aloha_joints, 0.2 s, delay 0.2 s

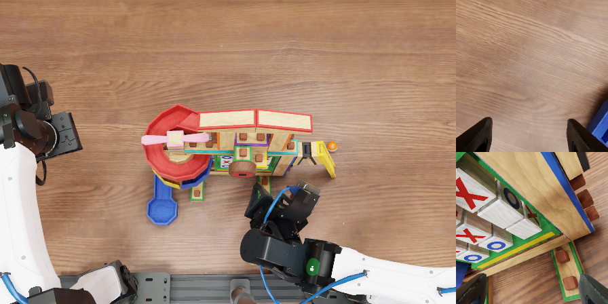R joints 73 68 21 -9 48 88, 193 -61 106, 82 14 -55, -22 -82 -53, 65. L joints 20 78 74 -68 1 1, 273 345 221, 29 8 -95, 31 -95 1, 52. Camera 26 42 910, 31 -2 -95, -1 -100 2
[0.342, 1.360, 1.293, -1.192, 0.014, 0.025, 0.56, 1.277, 1.182, 0.366, -0.163, 0.836, 1.528, 0.70]

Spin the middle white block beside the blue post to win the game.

[0.342, 1.360, 1.293, -1.191, 0.014, 0.025, 0.57, 1.333, 1.425, 0.595, -0.525, 1.002, 1.681, 0.70]
